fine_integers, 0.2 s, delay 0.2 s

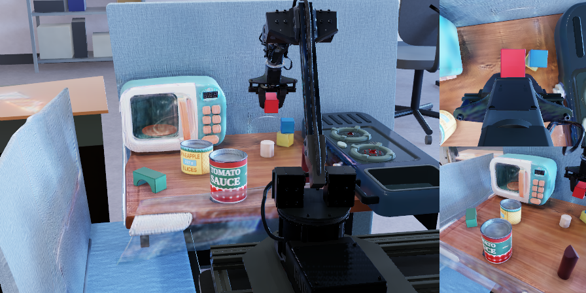R 490 -54 114, 36 -3 -93, -11 -99 -1, 29. Camera -661 218 442, 93 -13 -35, -14 -99 -1
48998,-5432,11418,30780,-1682,5730,2918

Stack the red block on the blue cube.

51041,-9632,9521,30364,-3438,5617,1854
